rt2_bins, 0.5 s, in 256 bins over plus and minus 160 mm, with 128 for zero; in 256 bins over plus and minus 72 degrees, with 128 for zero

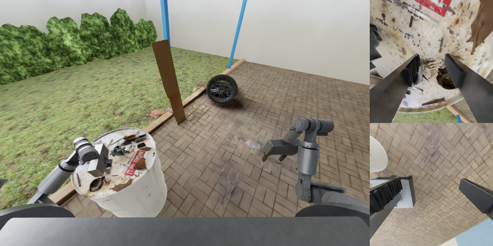R 467 -541 154, -1 -3 -100, 0 -100 3, 96. L 451 495 70, 6 -1 -100, -98 -20 -6, 40. Base. Camera 58 1 850, 73 0 -69, 0 -100 0

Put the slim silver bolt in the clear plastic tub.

0 128 128 128 128 128 128 0 116 111 110 129 134 118 148 128 128 128
